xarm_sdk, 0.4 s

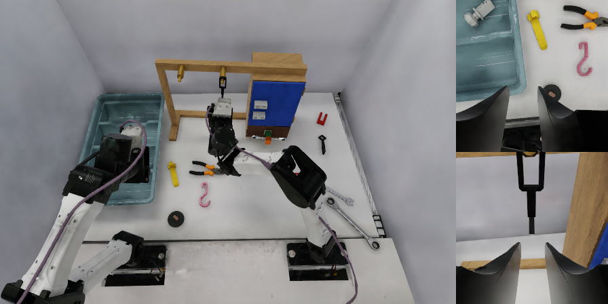R 457 10 253, 98 -9 19, -9 -100 -2, 29. L 209 255 238, 67 -8 -74, -8 -100 3, 35. Camera -167 10 942, 53 -2 -85, -2 -100 1
right.set_servo_cartesian([457.4, 9.9, 252.6, -6.9, -79.2, -178.2])
right.set_gripper_position(267)
left.set_servo_cartesian([208.8, 254.8, 237.8, 177.6, -42.2, -2.9])
left.set_gripper_position(325)

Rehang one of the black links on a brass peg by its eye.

right.set_servo_cartesian([463.2, 11.2, 252.0, -4.9, -79.5, -179.7])
right.set_gripper_position(268)
left.set_servo_cartesian([208.7, 254.7, 237.9, 177.6, -42.3, -2.9])
left.set_gripper_position(332)
